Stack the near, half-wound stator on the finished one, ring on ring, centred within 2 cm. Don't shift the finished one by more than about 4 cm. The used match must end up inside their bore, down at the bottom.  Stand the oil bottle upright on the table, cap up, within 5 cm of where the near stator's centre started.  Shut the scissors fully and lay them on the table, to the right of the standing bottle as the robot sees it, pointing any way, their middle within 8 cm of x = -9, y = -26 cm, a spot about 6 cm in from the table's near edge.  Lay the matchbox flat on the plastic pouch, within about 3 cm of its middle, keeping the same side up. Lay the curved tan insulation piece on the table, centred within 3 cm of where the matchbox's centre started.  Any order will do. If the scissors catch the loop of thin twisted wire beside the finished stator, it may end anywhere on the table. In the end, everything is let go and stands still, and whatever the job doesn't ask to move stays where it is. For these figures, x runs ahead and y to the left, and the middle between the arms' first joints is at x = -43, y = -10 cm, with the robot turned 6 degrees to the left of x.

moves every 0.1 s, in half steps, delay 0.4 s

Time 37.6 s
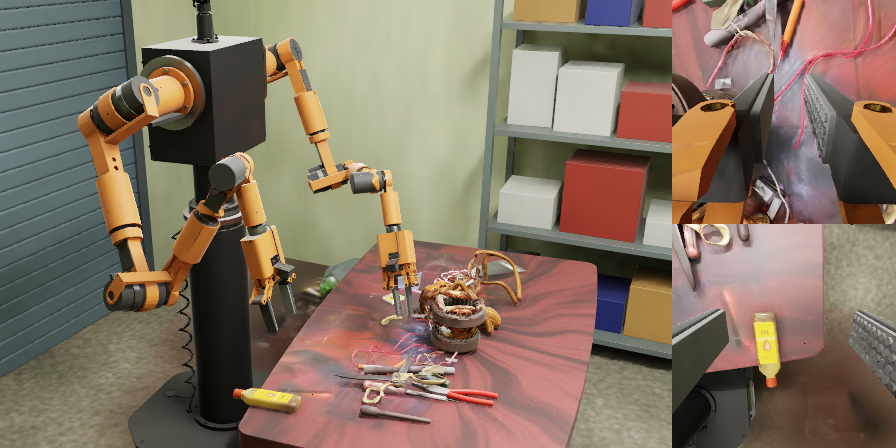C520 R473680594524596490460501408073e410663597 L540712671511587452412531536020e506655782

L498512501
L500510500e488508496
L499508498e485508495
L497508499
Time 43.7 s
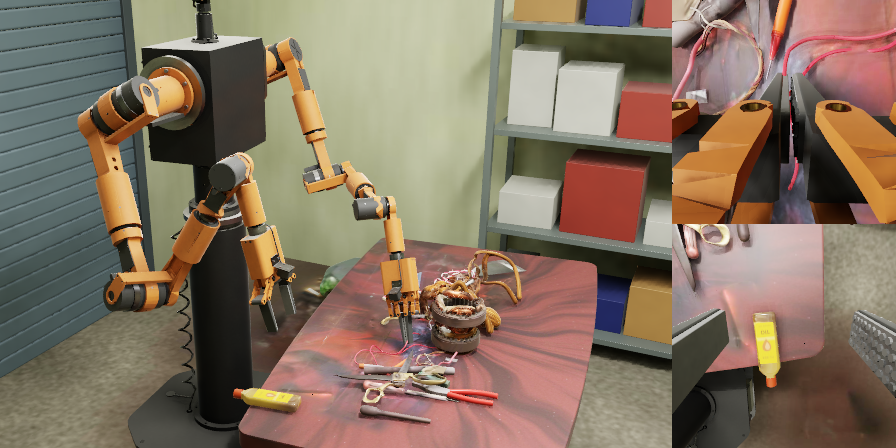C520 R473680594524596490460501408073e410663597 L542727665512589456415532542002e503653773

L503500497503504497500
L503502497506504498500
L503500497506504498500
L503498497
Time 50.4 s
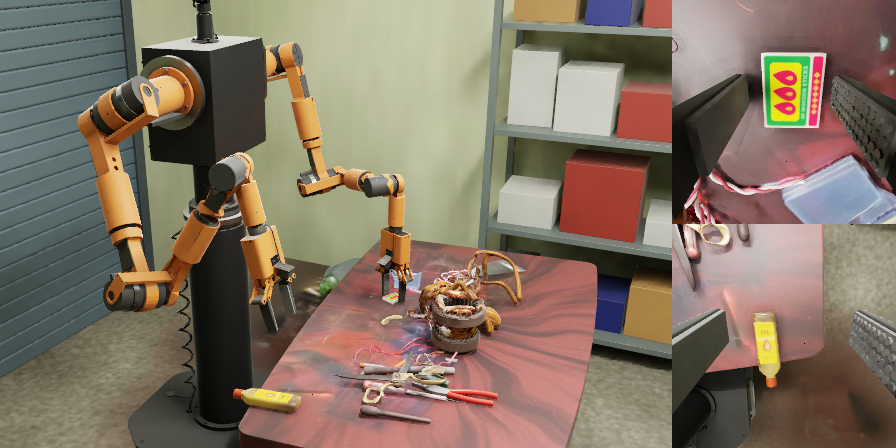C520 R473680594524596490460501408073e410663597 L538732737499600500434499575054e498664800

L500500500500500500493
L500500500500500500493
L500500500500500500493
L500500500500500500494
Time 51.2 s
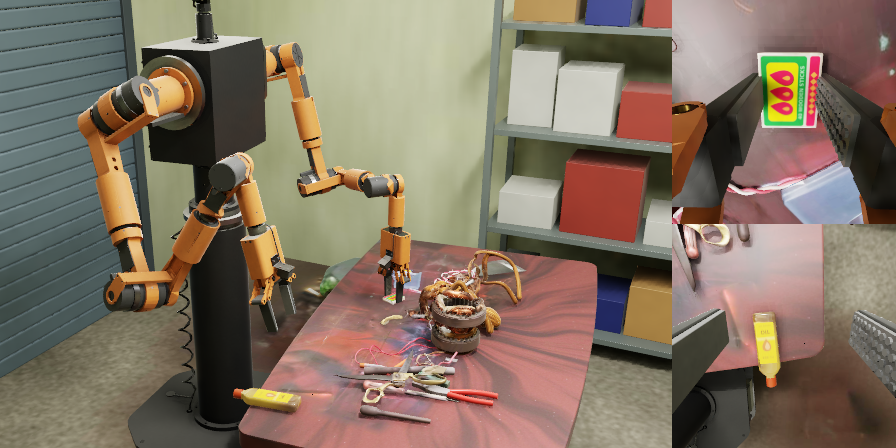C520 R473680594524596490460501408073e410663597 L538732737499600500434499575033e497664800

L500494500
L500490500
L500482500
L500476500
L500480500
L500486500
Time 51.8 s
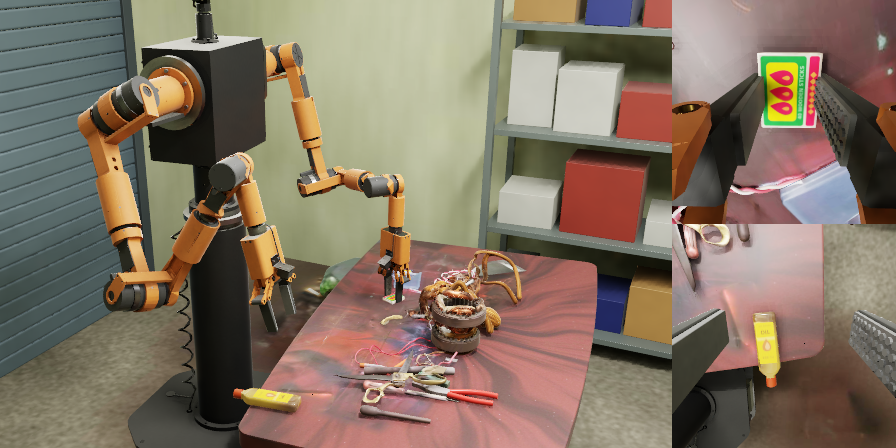C520 R473680594524596490460501408073e410663597 L538732737499600500434499575032e498664800

L500494500
hold
hold
hold
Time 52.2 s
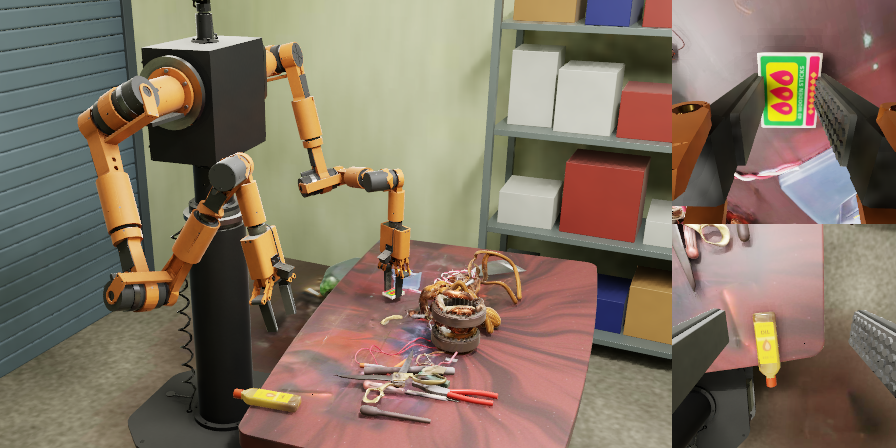C520 R473680594524596490460501408073e410663597 L538729738499600501434499575032e498664800

L506498517500492500500e497502510
L523496557500470500500e490508529
L543494604500446500500e485510550
L549492631500436500500e480512561
L540488626500444500500e480508554
L524490587502464499500e487504535
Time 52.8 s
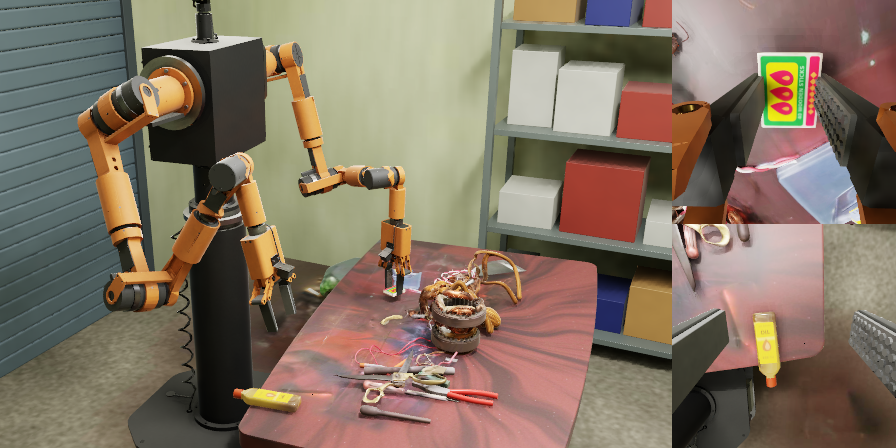C520 R473680594524596490460501408073e410663597 L539727738499600500432499573032e498664800

L509498535502486499500e495502515
L502500506
hold
hold
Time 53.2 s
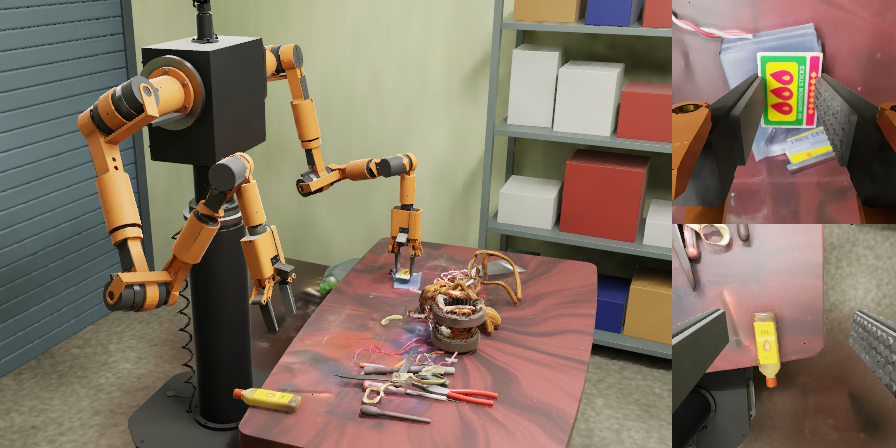C520 R473680594524596490460501408073e410663597 L549725765499600500407499536032e494666812

hold
L497506499
L497510499
L497516499
L499518498
L498514501
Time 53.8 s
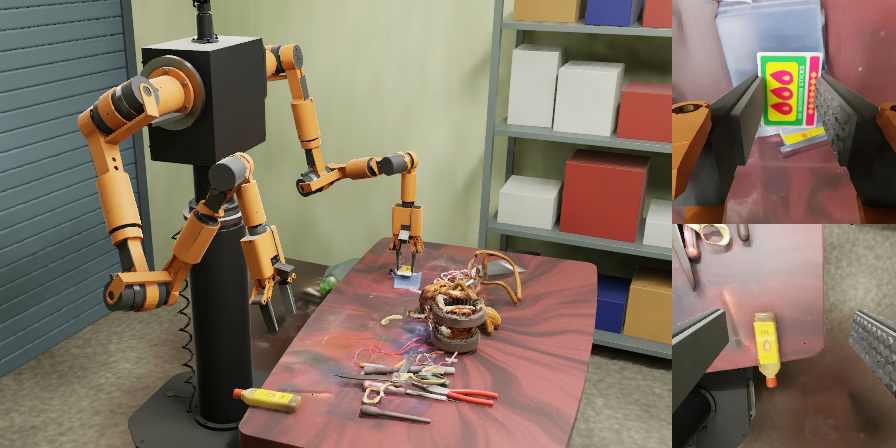C520 R473680594524596490460501408073e410663597 L550725767499600500405499532032e494666814

L500508500
L500508500
L501504502500500500519
L501502502500500500519
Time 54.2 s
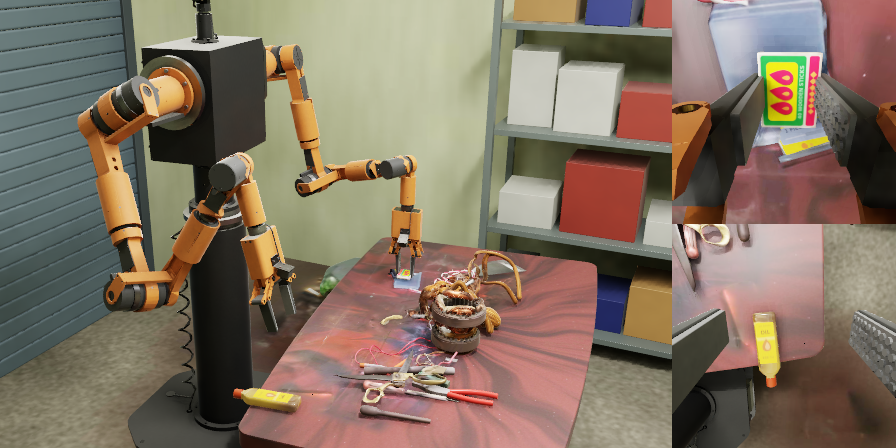C520 R473680594524596490460501408073e410663597 L549728767499600500405499532032e493667814

L500500500500500500514
hold
hold
hold
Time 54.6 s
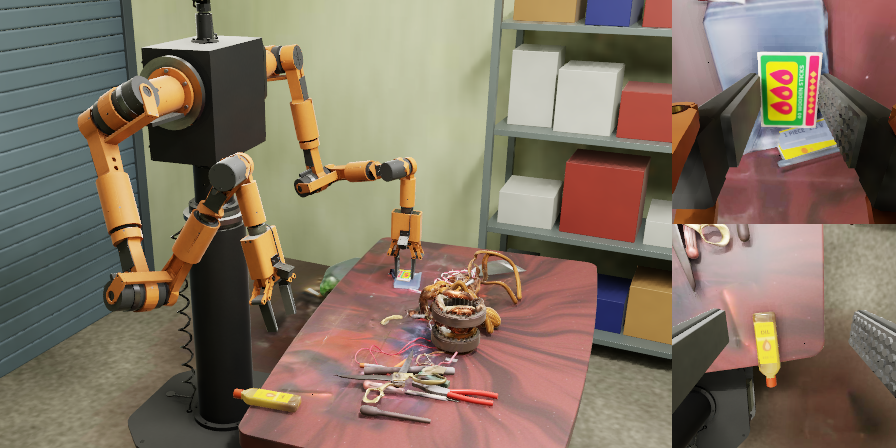C520 R473680594524596490460501408073e410663597 L549729767499600500405499532043e492667814

hold
L500496500
L500490500
L500482500
L500478500
L502478499500500500495
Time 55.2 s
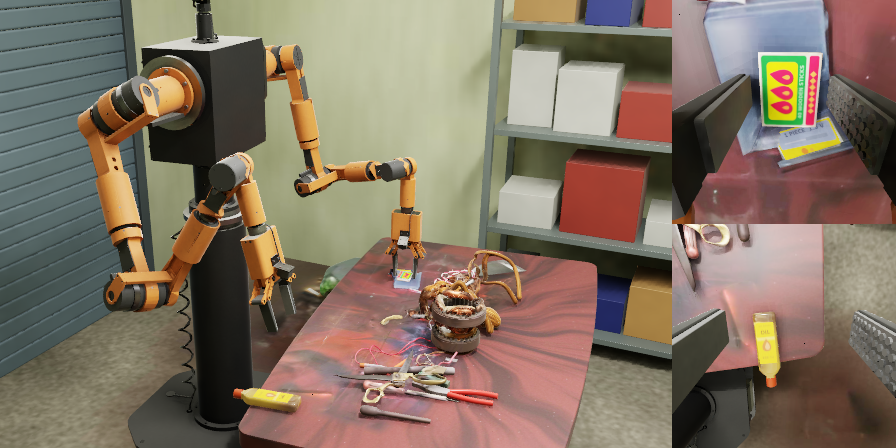C520 R473680594524596490460501408073e410663597 L549729767499600500405499532050e492667814

L502478499500500500495
L500482500500500500493
L500486500500500500493
L500494500500500500493
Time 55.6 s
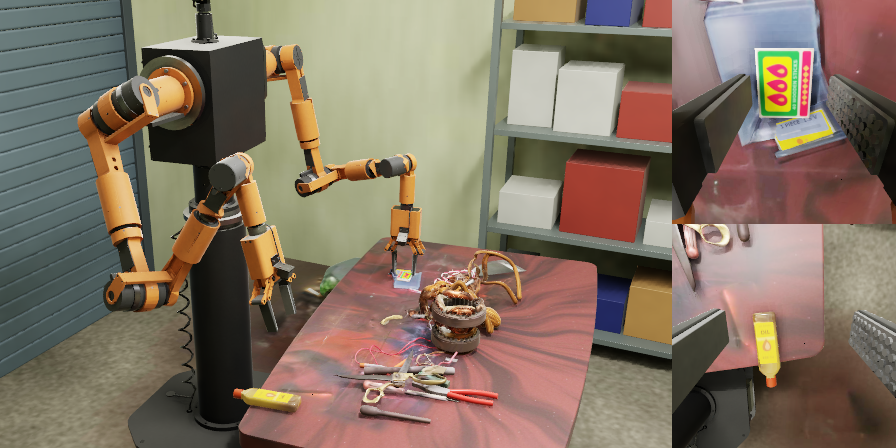C520 R473680594524596490460501408073e410663597 L549726767499600501405499532050e493667814

L500498500500500500493
L500500500500500500495
hold
hold
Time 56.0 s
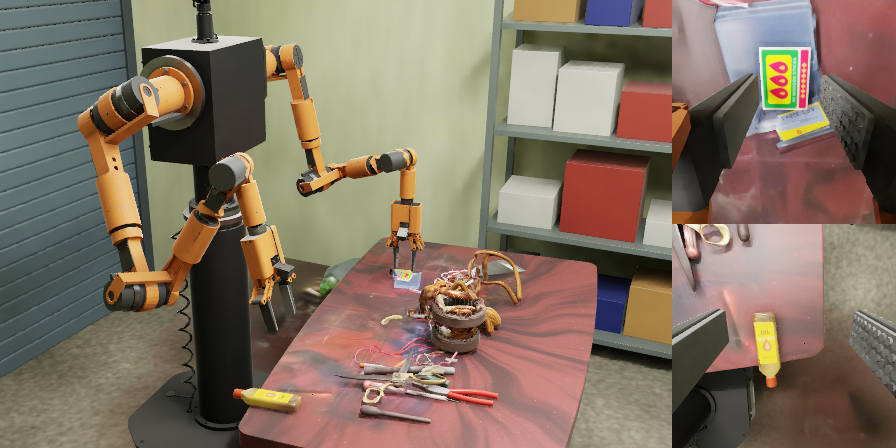C520 R473680594524596490460501408073e410663597 L549722767499600501405499532039e494666813

hold
hold
L493506469496500501500e500500483
L474522388491504505500e501500438
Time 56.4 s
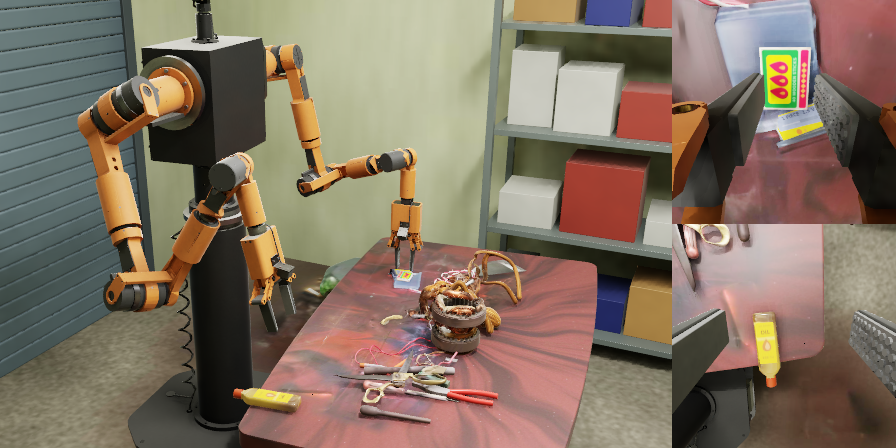C520 R473680594524596490460501408073e410663597 L549722767499600501405499533033e494666812

L450532301486512509500e501494387
L431522248482516509500e499482358
L420502244481516507500e495470355
L426486282486516503500e493466377
L449484363491512499500e494474421
L481490447496504500500e496490472
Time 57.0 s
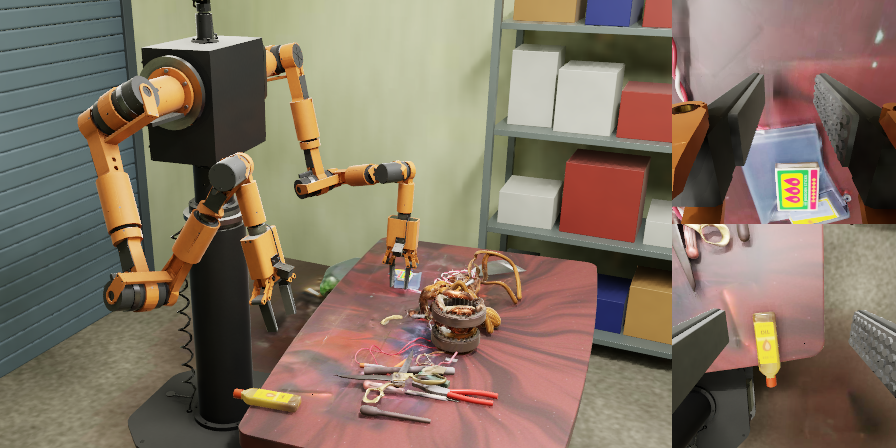C520 R473680594524596490460501408073e410663597 L541727737494600493407497537033e494665797

L497498492
hold
hold
hold
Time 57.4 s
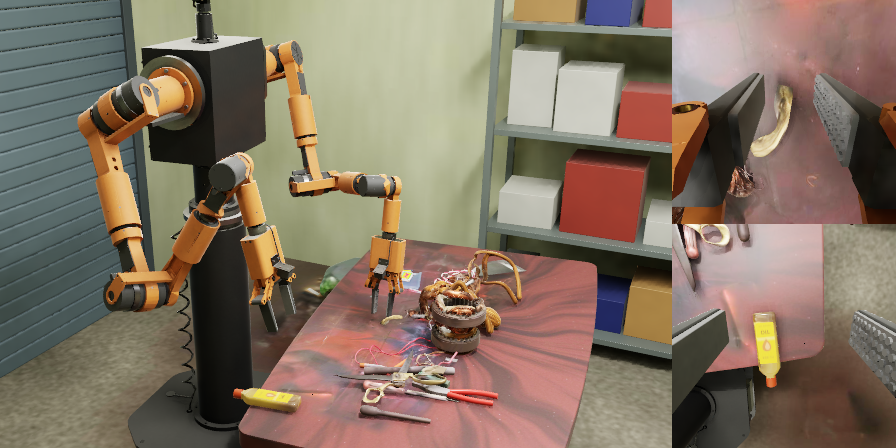C520 R473680594524596490460501408073e410663597 L528725699491598485412499547033e493659775

L502504499500500500494
L502508499500500500494
L500506500e524496519
L500506500e532494522
L503508503
L503506501
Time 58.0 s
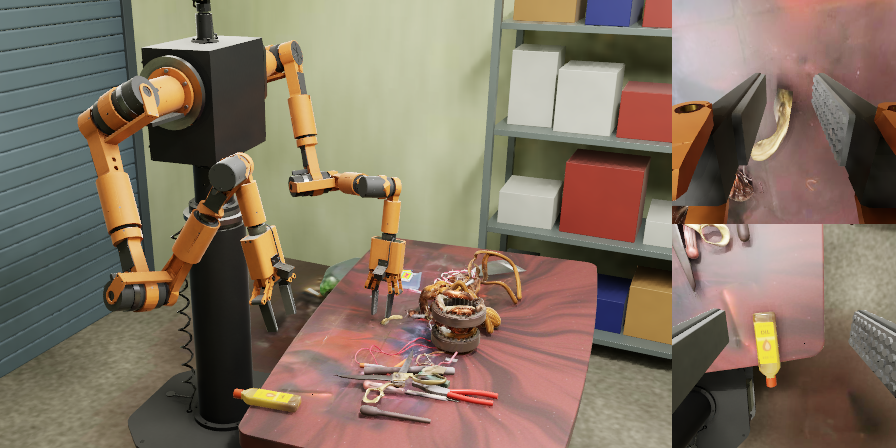C520 R473680594524596490460501408073e410663597 L528726699491598485411499546029e493659775

L502504499
L502504499e525492514
L500504500e528492519
L503504503
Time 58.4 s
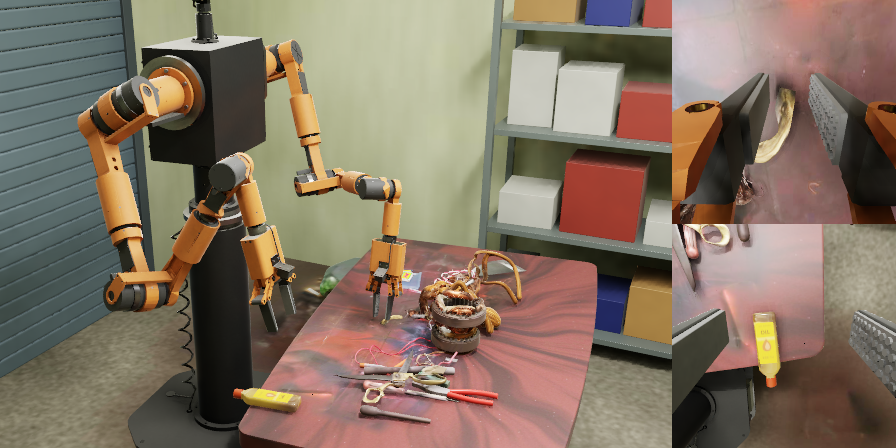C520 R473680594524596490460501408073e410663597 L528727699491598485411499546027e497658777

L503504501
L500504500
L500504500e516494509
L500506500e521492511
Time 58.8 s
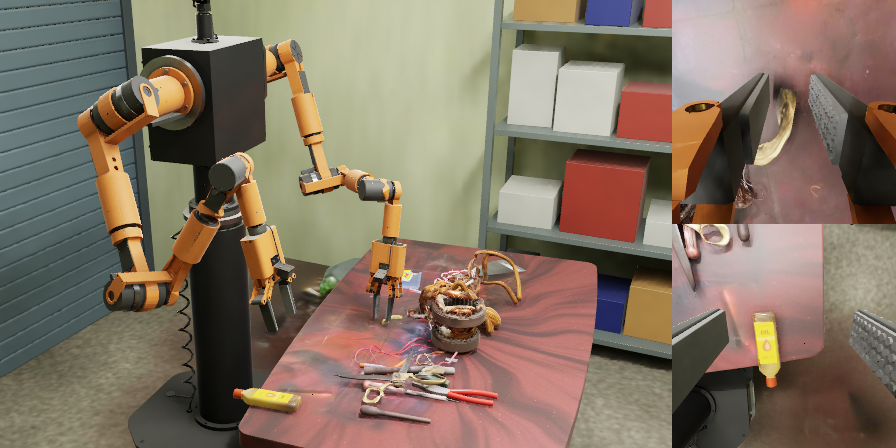C520 R473680594524596490460501408073e410663597 L528728699491598485411499546027e500657779

L503504501
L500504500
L500504500
hold
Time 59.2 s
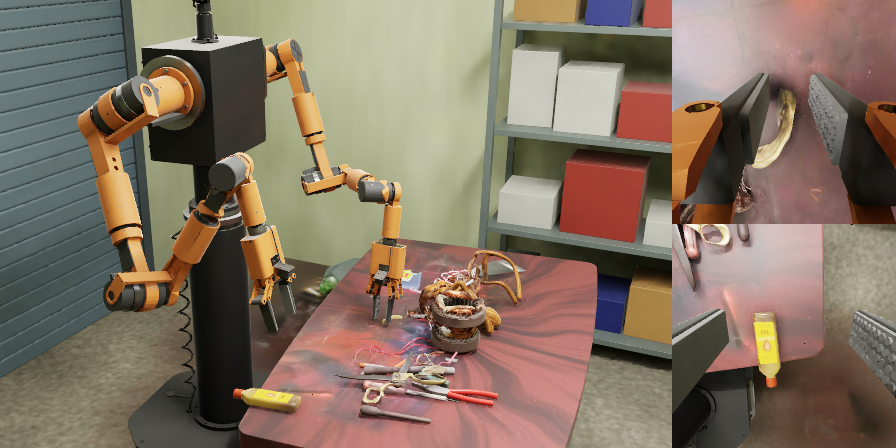C520 R473680594524596490460501408073e410663597 L528729699491598484411499546027e502657780

Le510496505
Le510496503
hold
hold
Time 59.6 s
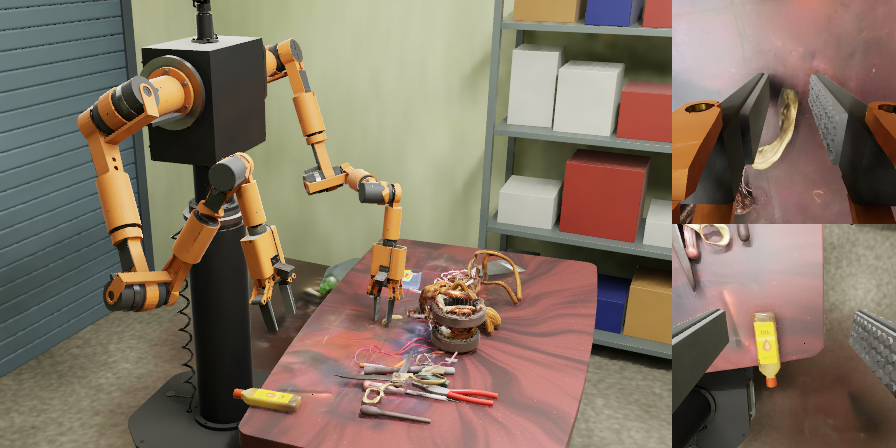C520 R473680594524596490460501408073e410663597 L529730699491598484411499546027e503657781

hold
hold
L500502500
L500506500
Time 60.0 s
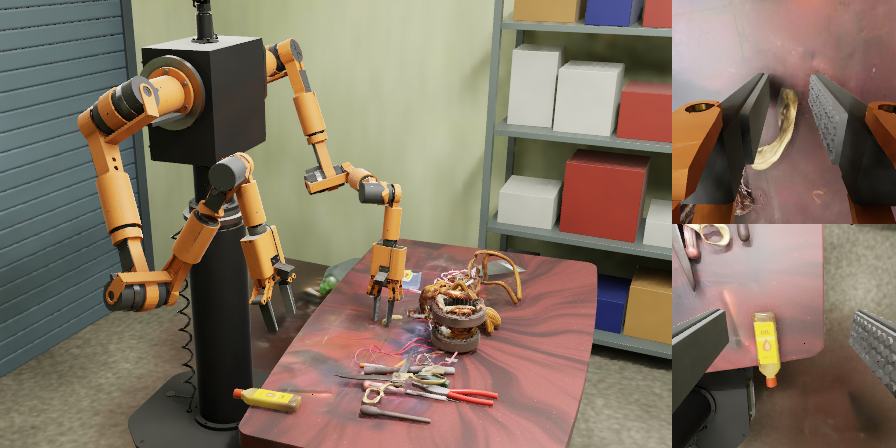C520 R473680594524596490460501408073e410663597 L529730699491598485411499546027e504656782

L500510500
L498510501
L498508501
L500508500
L500504500500502500495
L499500498500502500495
L499500498500500500495
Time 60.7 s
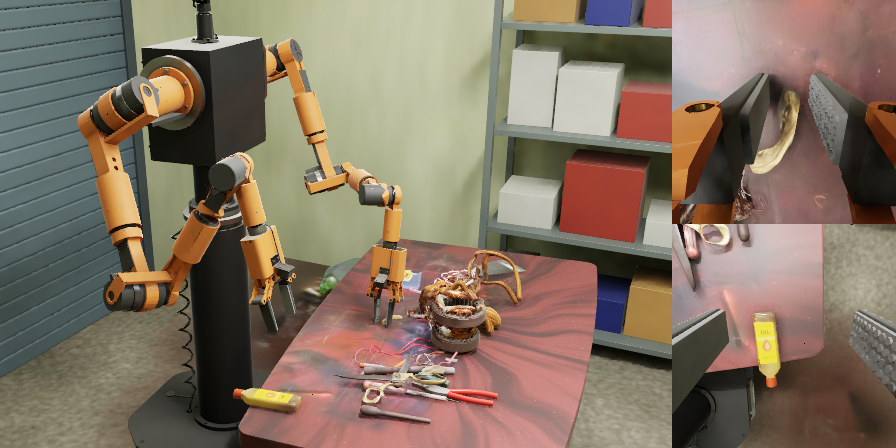C520 R473680594524596490460501408073e410663597 L529731699491598484411499546027e504656782

L500500500500500500495
L500502500500500500495
L500500500499500498495
L502500499499500498495
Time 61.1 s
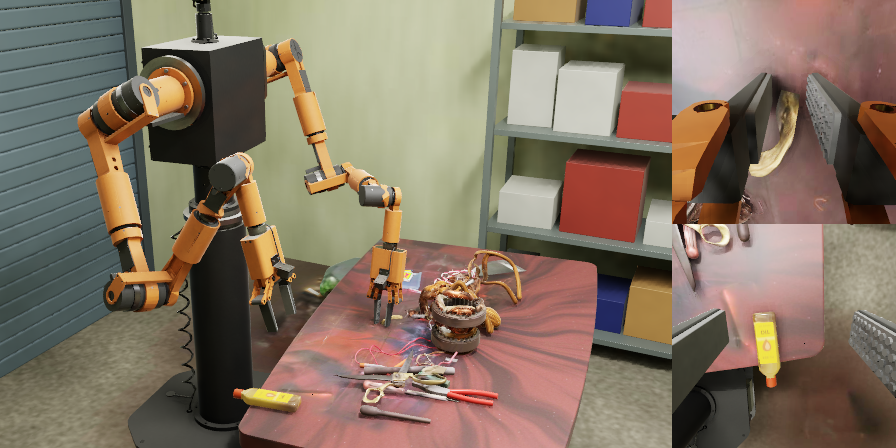C520 R473680594524596490460501408073e410663597 L528732699491598485411499547023e504656782

L500502500500500500495e507496502
L502500499500500500495
L502500499500500500495
L502502499500500500495
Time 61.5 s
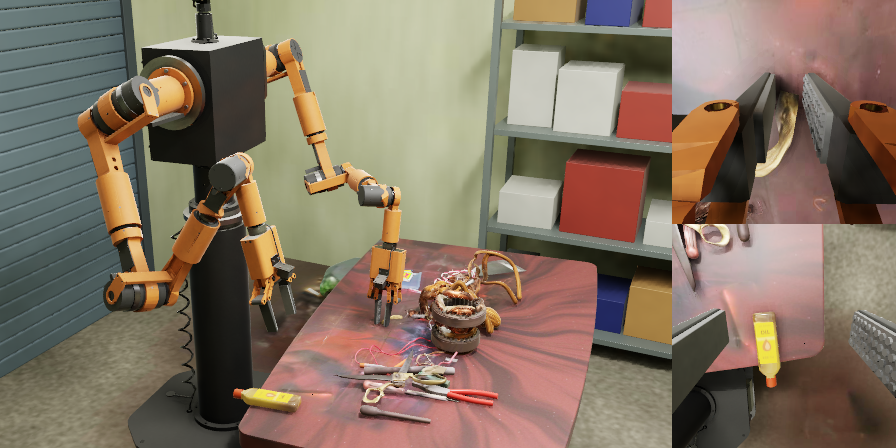C520 R473680594524596490460501408073e410663597 L528732699491598484411499546019e504656782

L502502499500500500495
L502500499499502498495
L501500497499502498495
L502496499500500500509
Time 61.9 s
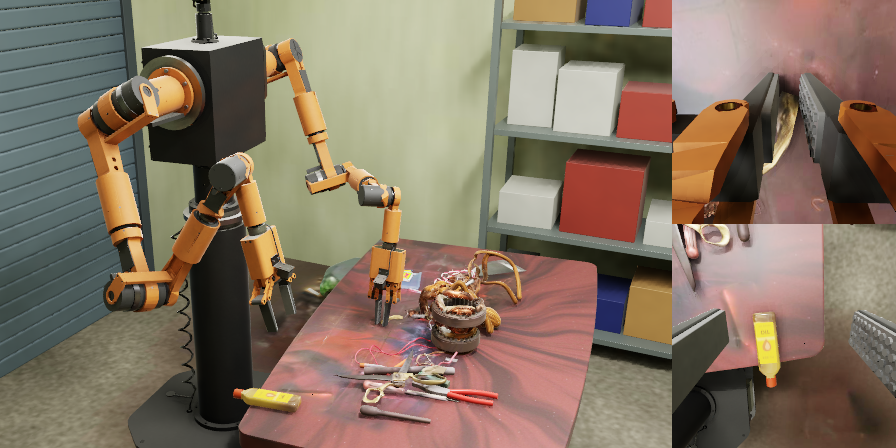C520 R473680594524596490460501408073e410663597 L528732699491598485411499546014e505656782

L502490499
L502482499
L500476500
L500480500
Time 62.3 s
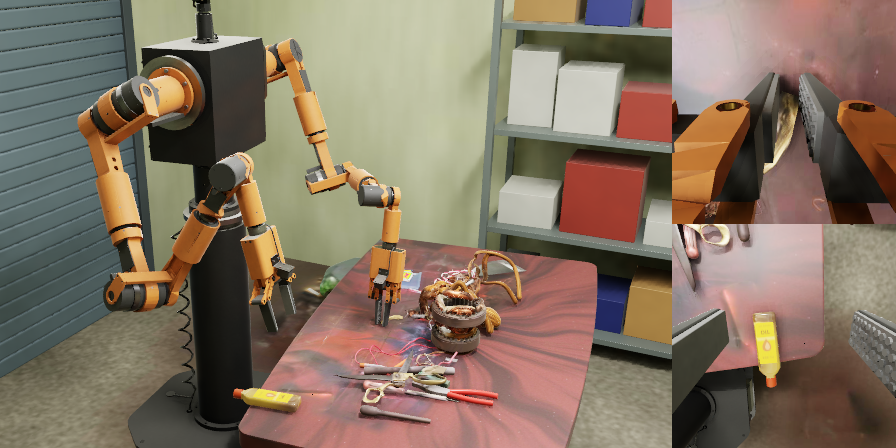C520 R473680594524596490460501408073e410663597 L528732699491598485412499547013e505656782

L500486500
L500494500
hold
hold
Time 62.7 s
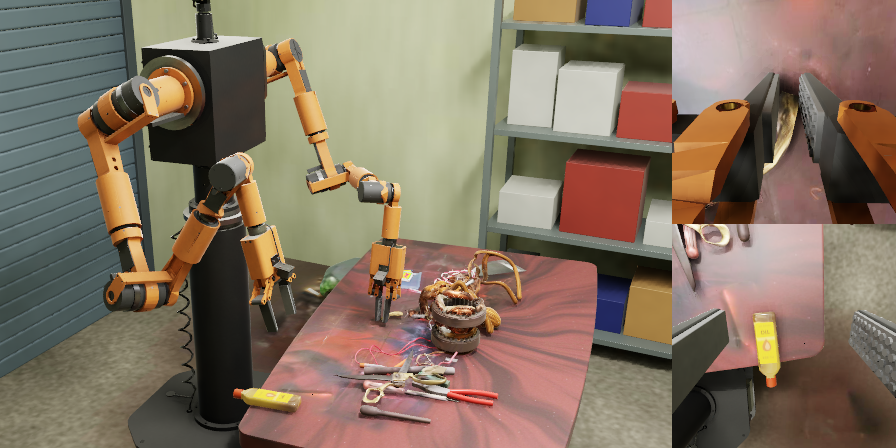C520 R473680594524596490460501408073e410663597 L528729699491598485412499547013e505655782

hold
L501500515e494508513
L506502557499500503500e482526545
L512502607e467542578
L515502637e456546593
L513500634501500497500e457538586
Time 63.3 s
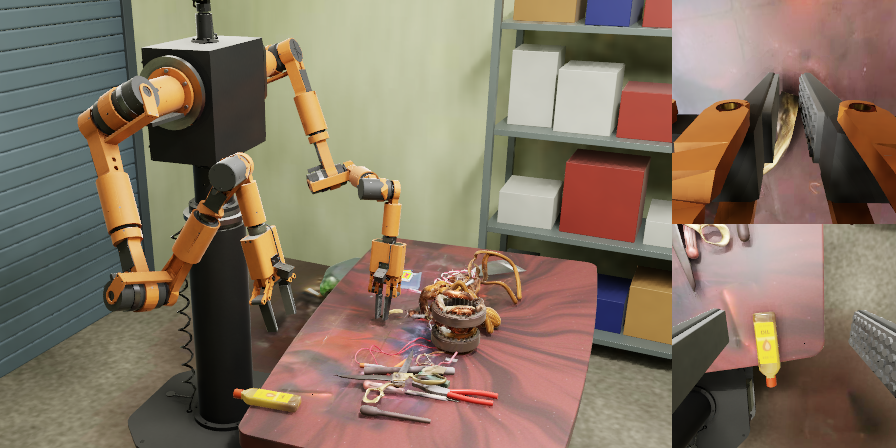C520 R473680594524596490460501408073e410663597 L528727699491598485412499547013e505656784

L509500593e471522560
L504502539e489508523
L499502509
hold
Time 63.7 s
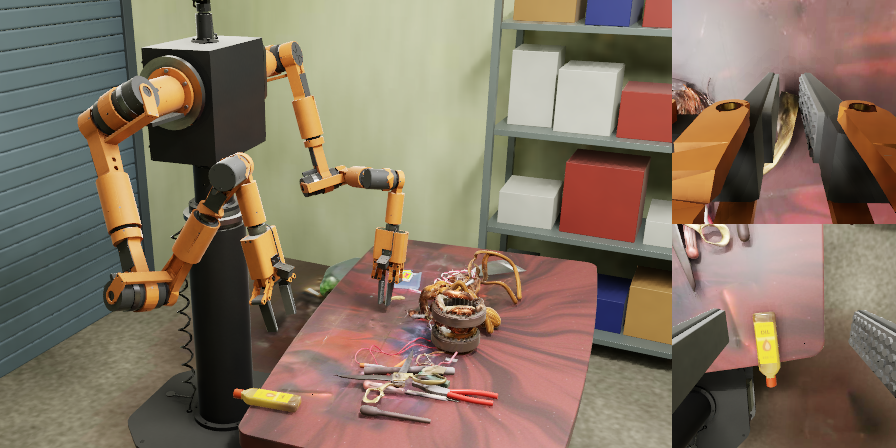C520 R473680594524596490460501408073e410663597 L531727718490598484412498547013e500662796

hold
hold
L500504500
L500510500
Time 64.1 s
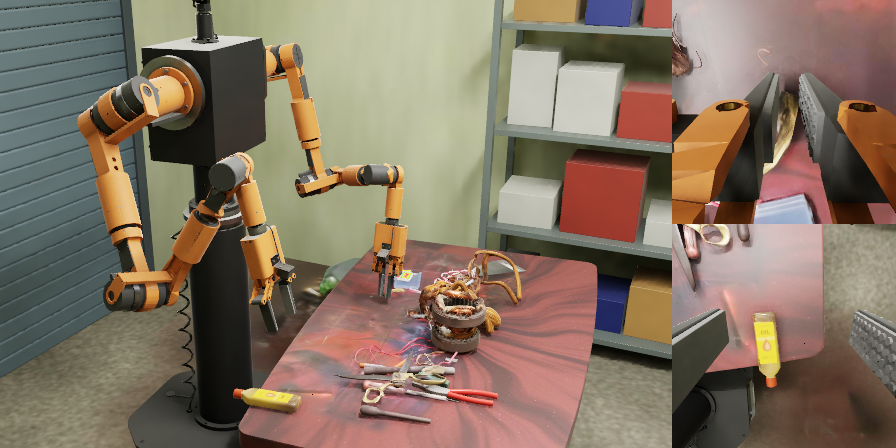C520 R473680594524596490460501408073e410663597 L532727731491598485412499547013e496665804

L502514499
L500518500
L499512498
L499508498
L500506500
L500504500500500500515
L500502500500500500515
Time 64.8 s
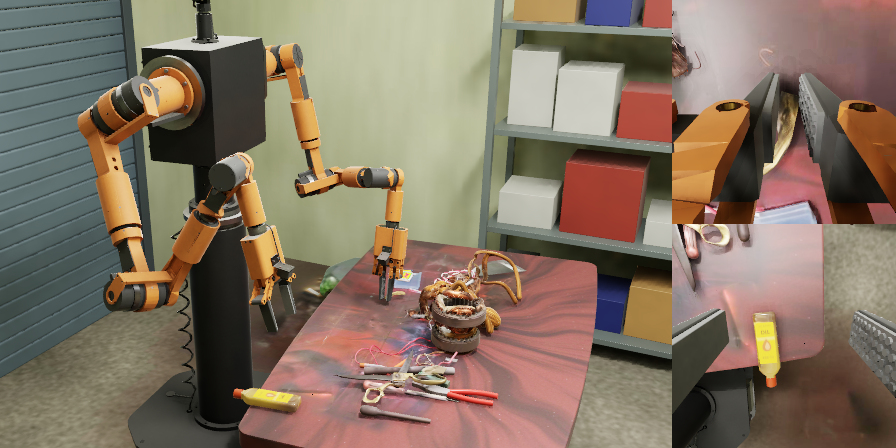C520 R473680594524596490460501408073e410663597 L532729730491598484412499547013e495666804

L500500500500500500511
hold
hold
hold
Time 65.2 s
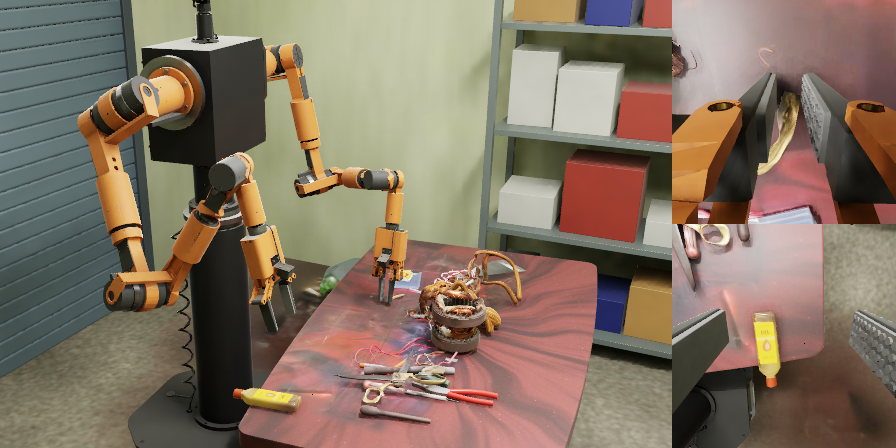C520 R473680594524596490460501408073e410663597 L532730730491598484412499547017e495666804

hold
L500496500
L500490500
L500482500
L500478500
L500478500
L500478500
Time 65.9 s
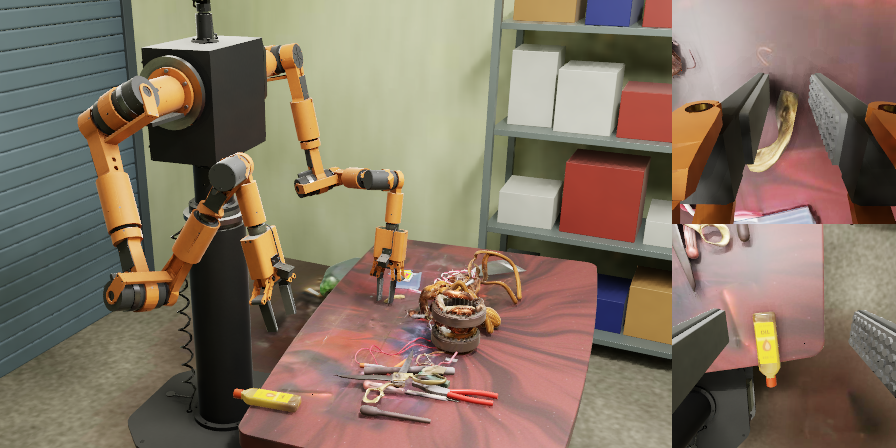C520 R473680594524596490460501408073e410663597 L532730730491598485412499547027e495666804

L500482500
L500486500
L500494500
L499498498
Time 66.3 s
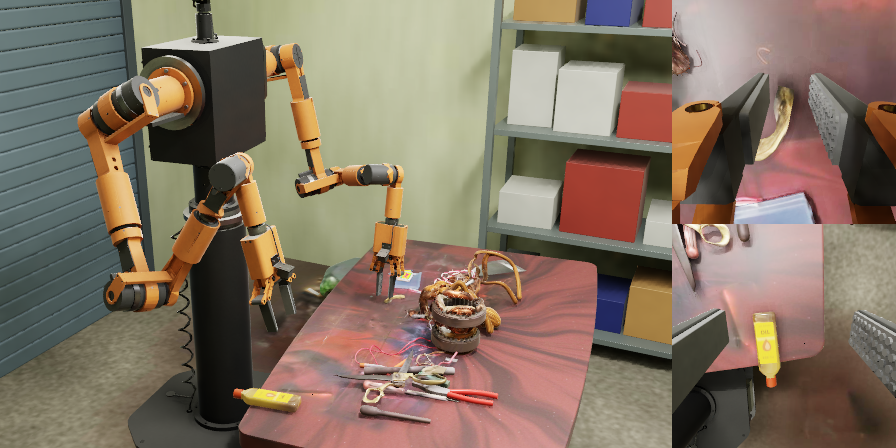C520 R473680594524596490460501408073e410663597 L532726731491598485412499547027e496665803

hold
hold
hold
R509502501e503500501
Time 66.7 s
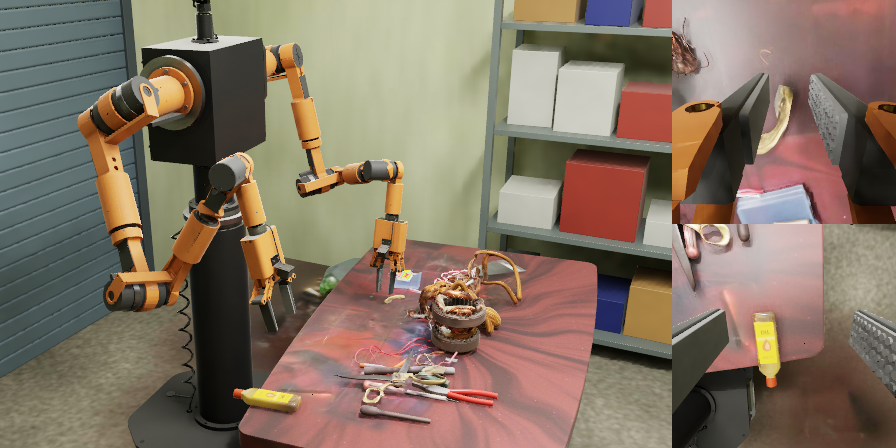C520 R473680594524596490460501408073e410663598 L532724731491598485412499547027e496665803

R533510507504498499500e512502508
R561520516507494495500e521502518
R587532523507492495500e531504525
R607542531507490495500e541502530
R621550539506488493500e545500537
R627560545504488494500e549498540
R628568553502488495500e554496542
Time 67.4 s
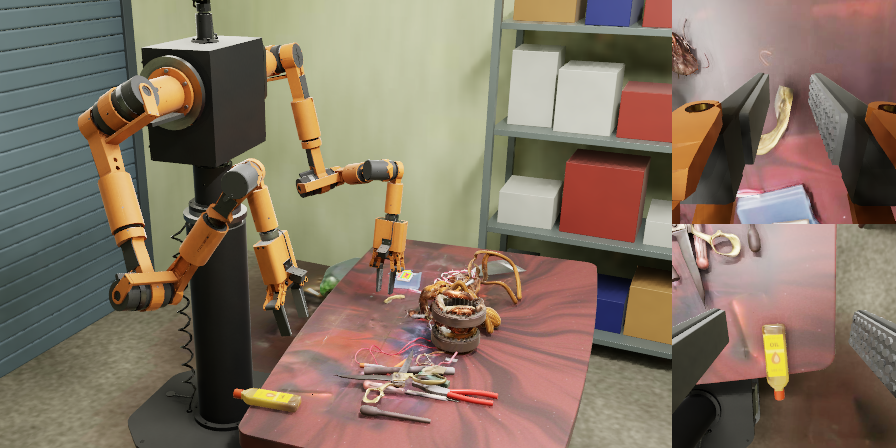C520 R482684596526596494463504407073e413663600 L532724731491598485412499547027e496665803

R626572558500486496500e555494544
R614574560497484497500e553490544
R601570561492484496500e548490542
R589566557492484496500e542488540
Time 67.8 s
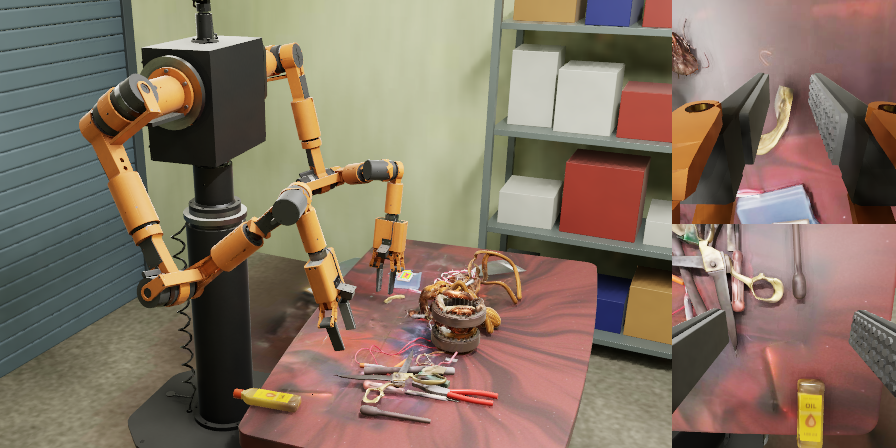C520 R504694602530596499470509405073e421663606 L532724731491598485412499547027e496665803

R574560550492484496500e537488536
R556548541490488497500e528490530
R539534530492492496500e521492522
R521518518495494498500e511496513
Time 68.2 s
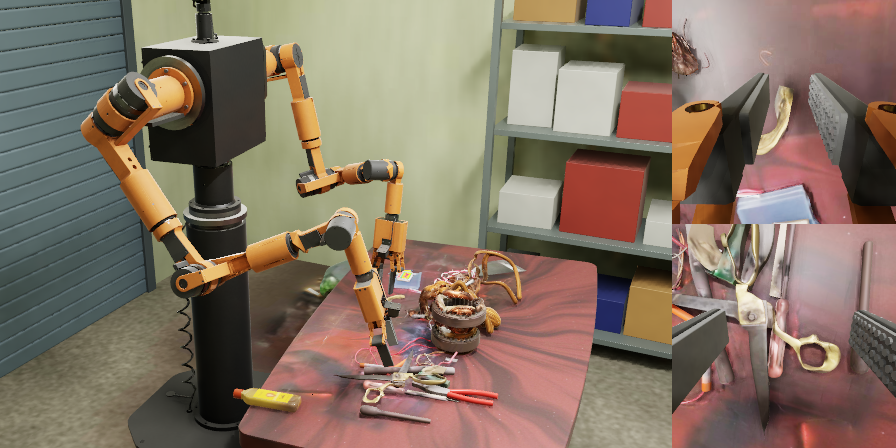C520 R529710615532595501481507402073e432662616 L532724731491598485412499547027e496665803

R507506508e506498504
R503502501
hold
hold
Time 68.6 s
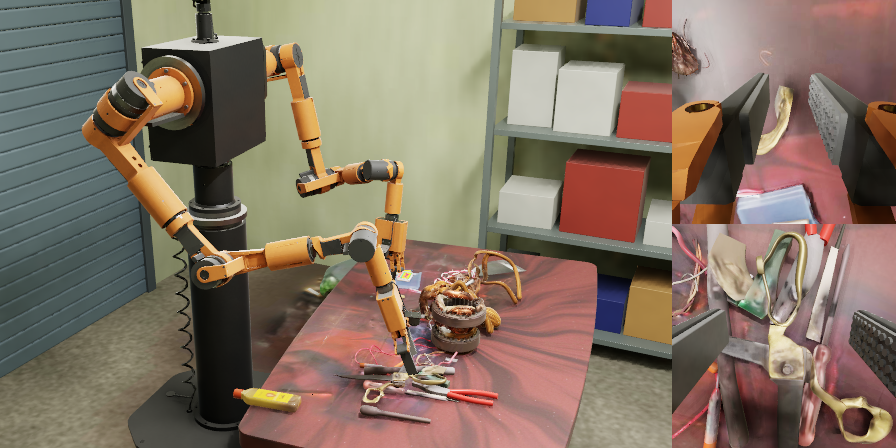C520 R542721624535594498491502400073e439660622 L532724731491598485412499547027e496665803

hold
R501504502504500499466
R499510503506498498466
R498518505507498495477
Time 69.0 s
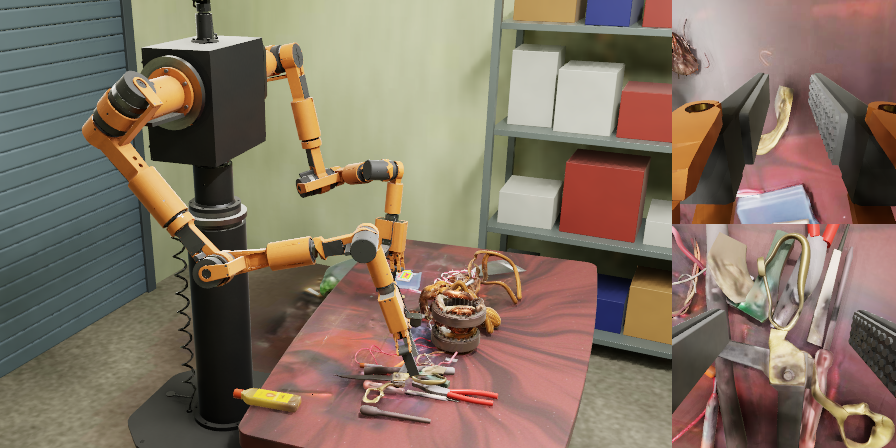C520 R543722624535594497492500400073e439659623 L532724731491598485412499547027e496665803

R498524505508498493500
R499516503
R500514500
R500518500
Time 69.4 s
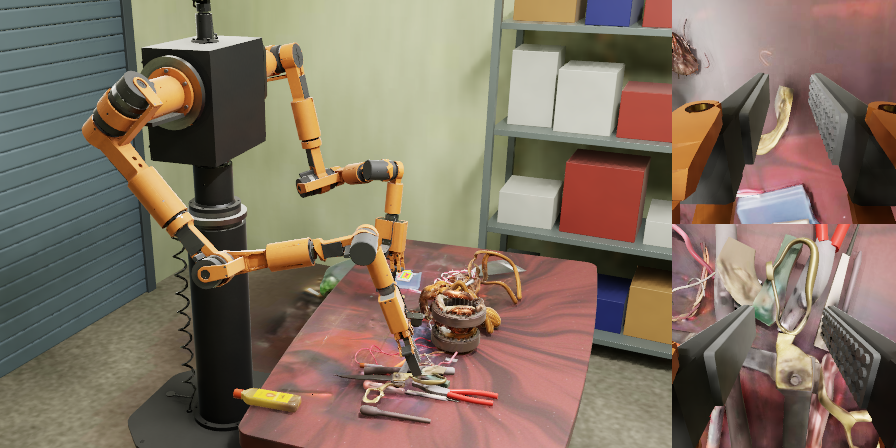C520 R544723626537593500493503400040e438660623 L532724731491598485412499547027e496665803

R498514501
R498510501
R500508500
R500504500500500500461
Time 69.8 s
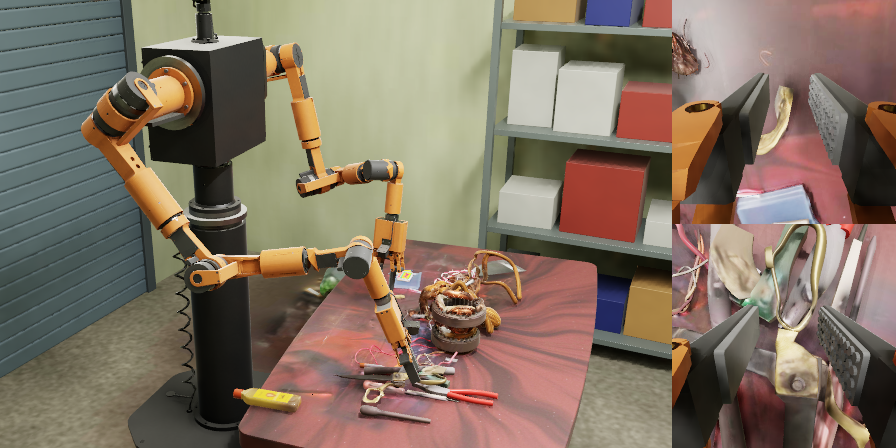C520 R543727626539592503494506400039e435662622 L532724731491598485412499547027e496665803

R500502500500500500461
R500500500500500500474
R500500500500500500474
R500500500500500500474
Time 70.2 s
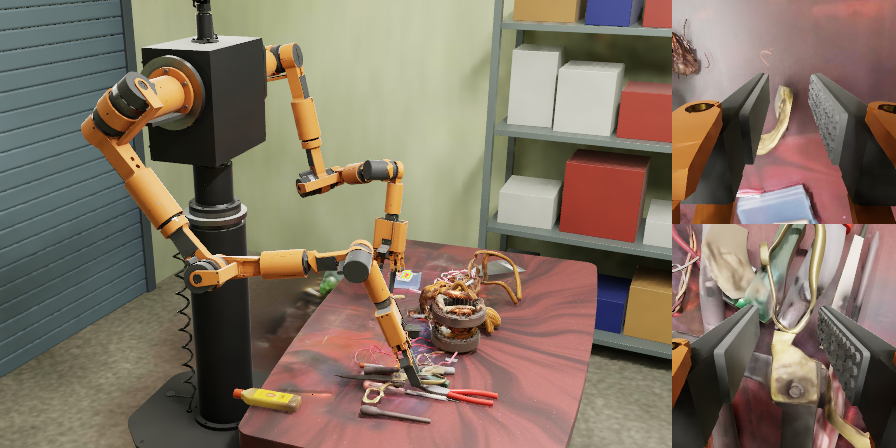C520 R544729626539592503494506400033e435662622 L532724731491598485412499547027e496665803

R500496500
R500490500
R500482500
R500478500
R502474499
R500474500
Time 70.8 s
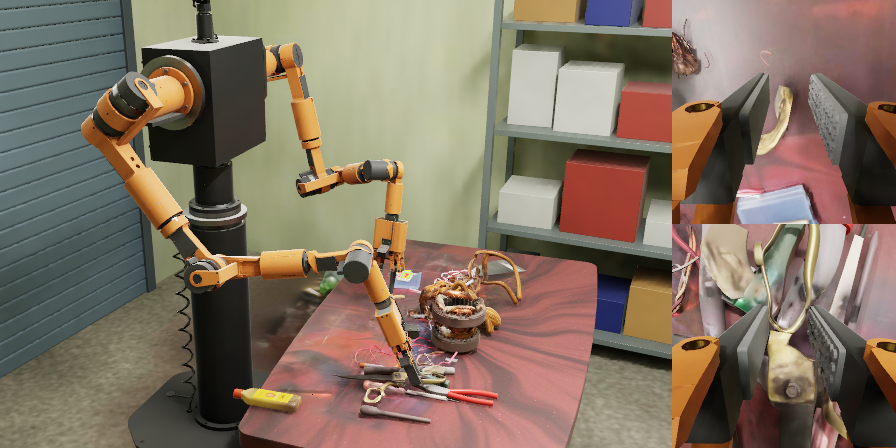C520 R543729626539592503494506400026e435662622 L532724731491598485412499547027e496665803

R500480500
R502486499
R502492499
hold
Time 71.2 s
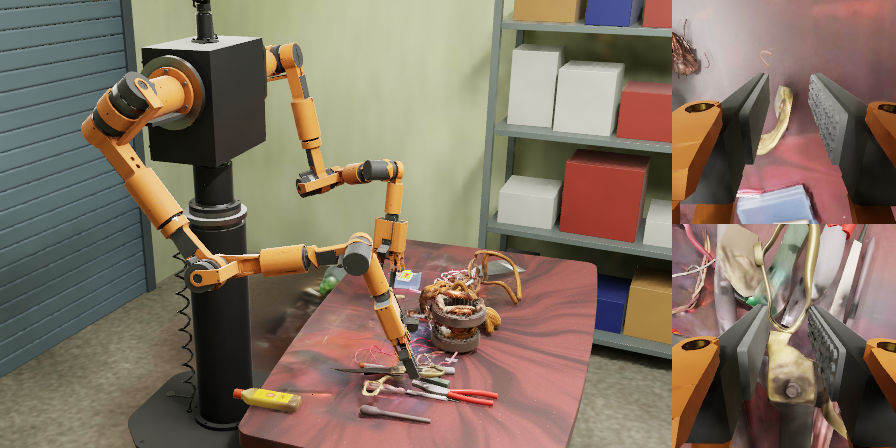C520 R543725627538592503494506400026e436661622 L532724731491598485412499547027e496665803

hold
hold
R496496500e496502495
R483488506497500497490e483508483
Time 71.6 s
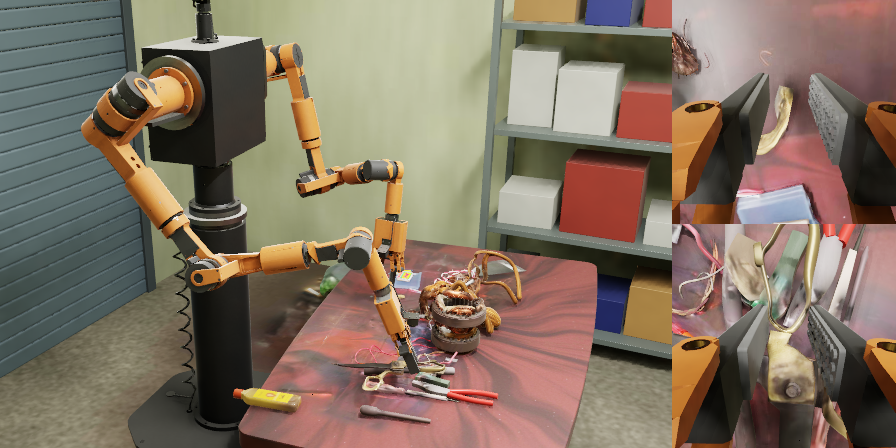C520 R543722627538592504494506400026e436661622 L532724731491598485412499547027e496665803

R465480519492498495490e464514466
R437482538492492495490e449516455
R403496561493486498490e436518447
R373510579495484504490e432514444
R351522587496480508490e432510444
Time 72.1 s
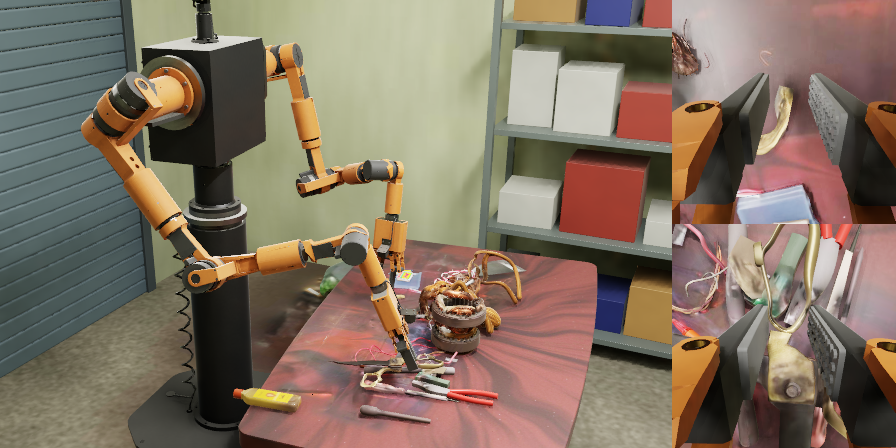C520 R540720628540592502494504400026e433662619 L532724731491598485412499547027e496665803

R346528580497480510490e437506451
R365526563500484511490e450502463
R413518534501490508490e468500478
R467508510e488500490
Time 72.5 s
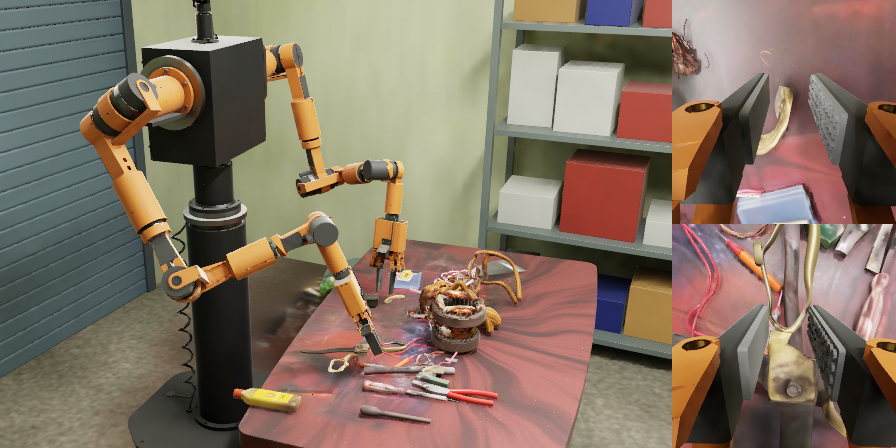C520 R518719643540592502504500400026e420665608 L532724731491598485412499547027e496665803

R496500501
R501498502
hold
hold
